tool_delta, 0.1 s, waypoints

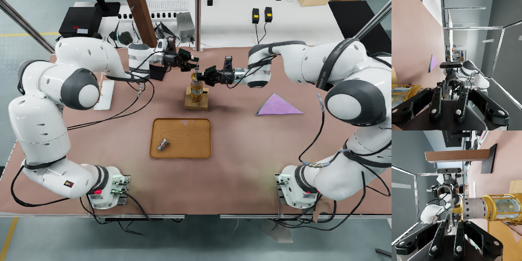R 8 660 545, -100 2 1, 2 100 -2, 21. L -3 639 617, 98 -1 -21, -1 -100 1, 44. Camera 935, -1 94 35, 100 1 0

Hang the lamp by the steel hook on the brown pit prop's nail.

R491497457501501499499 L500500500501501499460
